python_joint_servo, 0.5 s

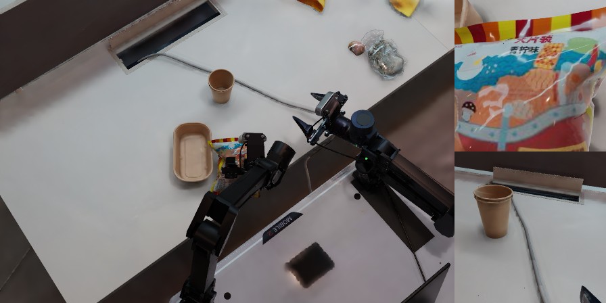R joints 10 2 0 -5 -5 -6, 240 -249 130, 95 26 -15, 27 -96 7, 88. L joints -70 105 70 -39 -42 -30, 236 -8 60, 65 5 -76, -41 -82 -41, 68. Camera -239 388 1550, 32 -24 -91, -60 -80 0
right.servo_j([0.180, 0.027, 0.001, -0.087, -0.091, -0.097])
right.gripper.move(0.088)
left.servo_j([-1.222, 1.837, 1.218, -0.686, -0.728, -0.519])
left.gripper.move(0.068)

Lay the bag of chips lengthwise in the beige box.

left.servo_j([-1.204, 1.790, 1.340, -0.861, -0.710, -0.508])
left.gripper.move(0.064)
